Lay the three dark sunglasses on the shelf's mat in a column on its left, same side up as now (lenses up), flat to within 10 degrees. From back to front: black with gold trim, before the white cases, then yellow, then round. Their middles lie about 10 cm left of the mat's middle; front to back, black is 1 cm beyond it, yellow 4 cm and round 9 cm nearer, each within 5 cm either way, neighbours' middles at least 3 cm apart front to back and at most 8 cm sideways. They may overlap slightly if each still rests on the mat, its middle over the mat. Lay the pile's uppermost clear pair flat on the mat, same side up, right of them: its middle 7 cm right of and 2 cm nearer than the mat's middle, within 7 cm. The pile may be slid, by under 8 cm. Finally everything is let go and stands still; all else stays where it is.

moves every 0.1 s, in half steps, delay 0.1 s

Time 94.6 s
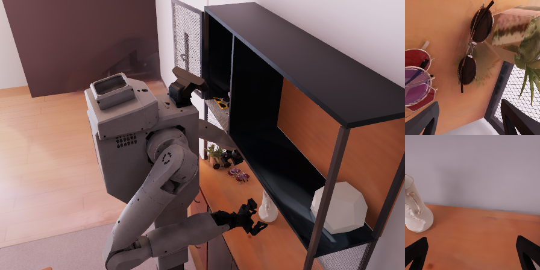C534 R571805525584536540543500410089e425782462 L549857696473583549453444568064e466764667 E517557

L510504507497498500500
L512496508
L508498500
L505502494
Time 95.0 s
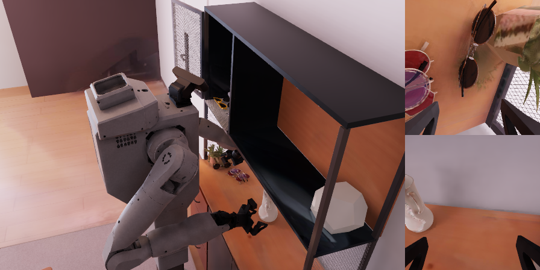C534 R571805525584536540543500410089e425782462 L550859698472583547452445568064e469762668 E517557

L504504493
L504502493
L503502494
hold
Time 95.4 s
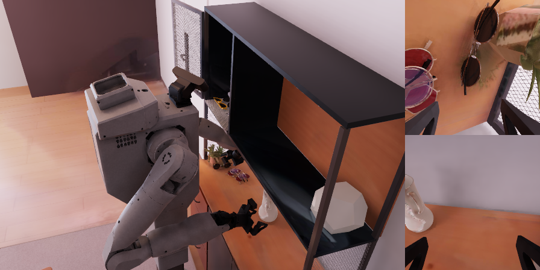C534 R571805525584536540543500410089e425782462 L550859697472584547452445569064e470762668 E517557

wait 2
L493520510500500500495
L487542523500500500495
L480552531499498501492
L474552525500498503492
